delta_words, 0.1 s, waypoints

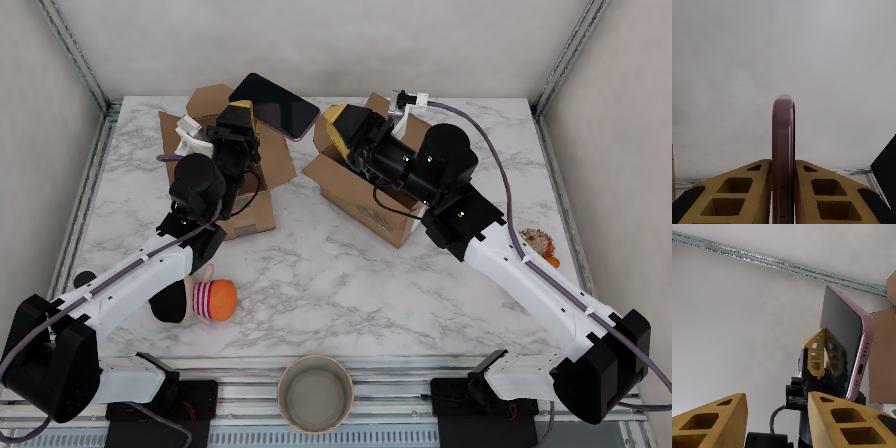R 9 546 481, -80 -7 59, 10 96 26, 30. L -132 605 559, 22 -17 96, -11 -98 -15, 9. Camera 973, 2 87 49, 100 -3 0

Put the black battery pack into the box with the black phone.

R right 27 down 38 away 15 tipnear 5 cw 2 tipright 8 open 42 L right 13 up 5 away 19 tipnear 4 ccw 1 tipleft 10 close 9
